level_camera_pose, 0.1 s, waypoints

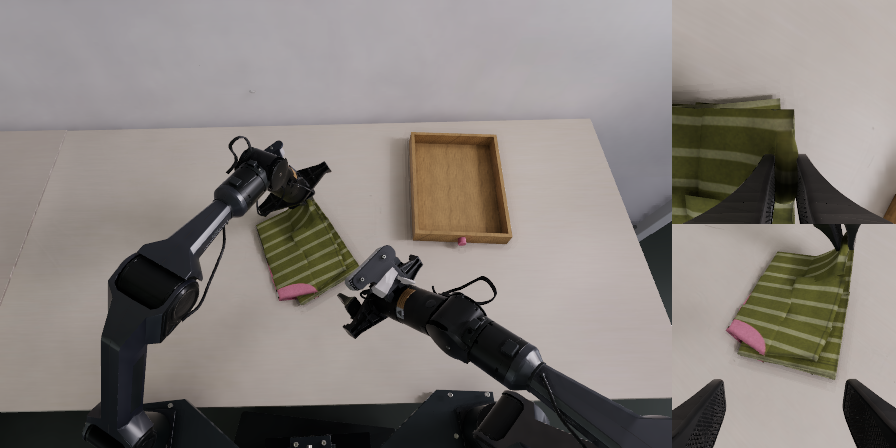R 32 692 240, -51 71 49, 69 1 72, 71. L -78 782 469, 23 92 30, 83 -35 44, 12. Camera 887, -1 89 46, 100 1 0
R508673310449571549569501572071 L481695367523592530583465544012

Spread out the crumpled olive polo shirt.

R508673310449571549570501572070 L471681362525591533582462543000
